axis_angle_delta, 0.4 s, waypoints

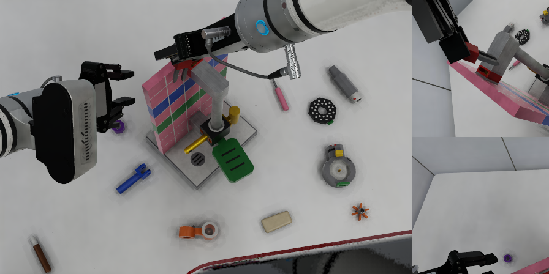R 396 30 329, 32 48 -82, 26 -87 -41, 19. L 410 118 236, 48 -57 -67, -75 14 -65, 30. Camera 100 55 831, 35 -6 -93, -16 -99 0

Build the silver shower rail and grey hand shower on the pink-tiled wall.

right position: 1.1 -0.8 0.8; rotation: -0.34 -0.81 0.47 14.2; gripper: 0.0
left position: 0.0 0.0 0.0; rotation: 0.83 0.06 0.56 0.1; gripper: 3.1
